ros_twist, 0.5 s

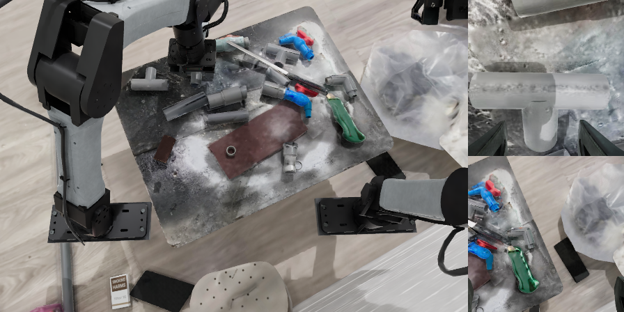R 271 -335 323, 47 -2 -88, -2 -100 1, 98. L 346 83 36, 1 -1 -100, -6 -100 1, 52. Camera -90 15 731, 31 -3 -95, -3 -100 2

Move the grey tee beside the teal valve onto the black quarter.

right_twist: {linear: {x: 0.000, y: 0.000, z: 0.000}, angular: {x: 0.00, y: 0.00, z: 0.00}}
right_gripper: {position: 0.098}
left_twist: {linear: {x: -0.001, y: -0.001, z: 0.000}, angular: {x: 0.00, y: 0.00, z: 0.00}}
left_gripper: {position: 0.051}
